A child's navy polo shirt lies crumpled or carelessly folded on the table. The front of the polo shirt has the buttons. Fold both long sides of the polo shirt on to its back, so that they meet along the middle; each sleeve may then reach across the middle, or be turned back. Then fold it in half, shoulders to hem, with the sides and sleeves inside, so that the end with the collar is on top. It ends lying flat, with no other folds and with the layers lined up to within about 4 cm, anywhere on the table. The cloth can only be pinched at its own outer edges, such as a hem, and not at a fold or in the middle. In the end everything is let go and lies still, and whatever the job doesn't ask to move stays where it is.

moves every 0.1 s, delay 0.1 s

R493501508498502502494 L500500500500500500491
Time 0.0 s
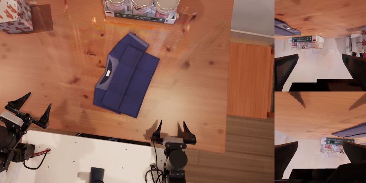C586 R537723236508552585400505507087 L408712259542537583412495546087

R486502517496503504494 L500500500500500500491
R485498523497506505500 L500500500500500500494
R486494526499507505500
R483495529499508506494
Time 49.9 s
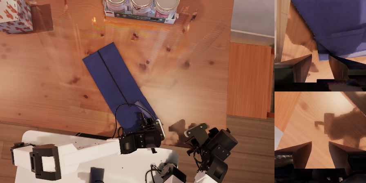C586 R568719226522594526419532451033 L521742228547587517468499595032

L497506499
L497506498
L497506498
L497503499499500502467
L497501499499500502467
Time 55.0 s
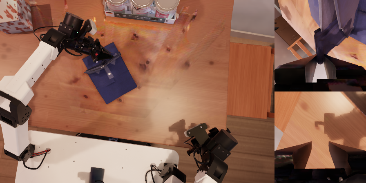C586 R568719226522594526419532451033 L476715300583553480474568568012

L493506521491499490490
L495503518494499491490
L498498512499500494490
L498497511500500495490
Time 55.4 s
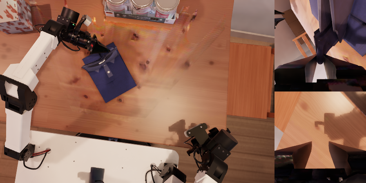C586 R568719226522594526419532451033 L473720305588540474479581555012

L499498512500500494490
L497500512500500494490
L497500512501499495490
L498498511502500496490
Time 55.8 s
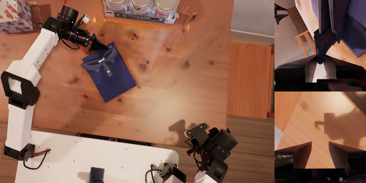C586 R568719226522594526419532451033 L472722308590535472482586548012

L499498511502500496490
L498499510502500496490
L498498509503500496490
L499496507504500497490
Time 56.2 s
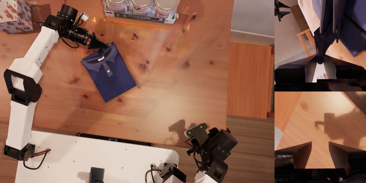C586 R568719226522594526419532451033 L471723310591531471484588544012

L501495506505500497490
L501495505506500498490
L501495505506500498490
L501494505506500498490
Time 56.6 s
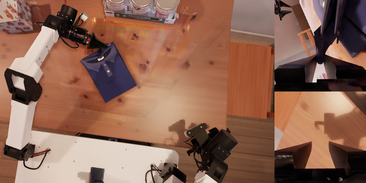C586 R568719226522594526419532451033 L470724310591529471485589543012

L501494505505500499490
L500497503503500499490
L500499502
hold
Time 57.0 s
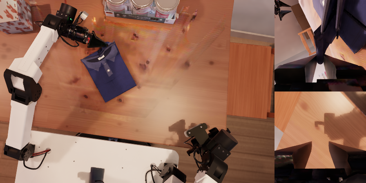C586 R568719226522594526419532451033 L471722311592529472486587546012

hold
hold
hold
L500500500501500500522
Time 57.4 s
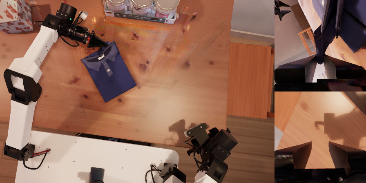C586 R568719226522594526419532451033 L471722312592529473486587547012

L500500500500500500522
L500500500500500500517
hold
hold
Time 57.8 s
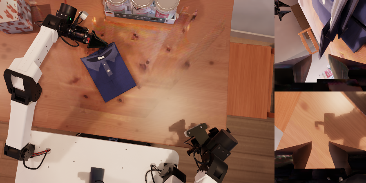C586 R568719226522594526419532451033 L471722312592529473486587547032

hold
hold
L486495502502498505500
L472490505503497509500
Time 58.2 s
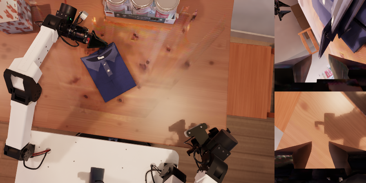C586 R568719226522594526419532451033 L470722312591530473486587548032

L465488506504496510500
L466496494504495512500
L469501482505495514500
L475502483506496513500
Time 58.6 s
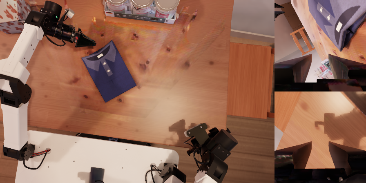C586 R568719226522594526419532451033 L457719311588543480472582549032

L476502483506495512500
L472505480505494513500
L473504483505494513500
L473503483505494513500
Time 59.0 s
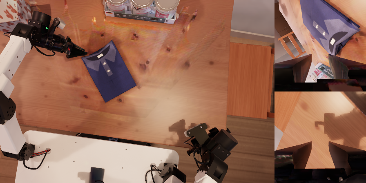C586 R568719226522594526419532451033 L448719303581557487457573553032

L472504480505494514500
L473503482505494513500
L473503482505494513500
L471504480505493513500
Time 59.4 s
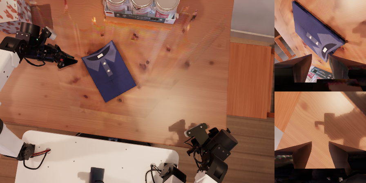C586 R568719226522594526419532451033 L438719295571570496443561555032

L473503482504494512500
L473502482505494513500
L471503479505493514500
L472502481505494513500
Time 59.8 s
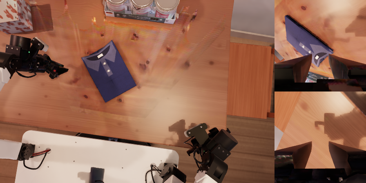C586 R568719226522594526419532451033 L428720286560580505431548554032

L472502482505494513500
L470503480505493513500
L472502481505493512500
L471502481505493513500
